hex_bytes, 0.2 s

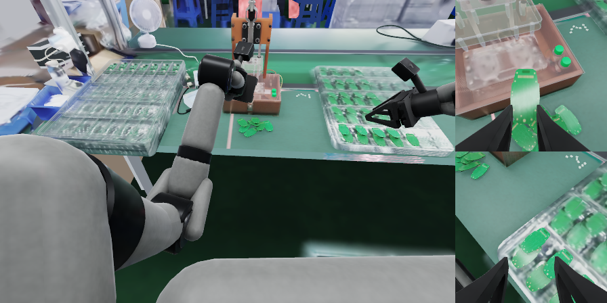R 375 368 478, -52 65 55, 74 3 67, 43. L 46 361 590, 37 61 70, 89 -2 -45, 22. Base. Camera 483, -2 72 69, 100 3 0

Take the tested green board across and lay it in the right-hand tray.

8DF77487990F80C70083D8128CF7BD6267FE97FDF2800800800
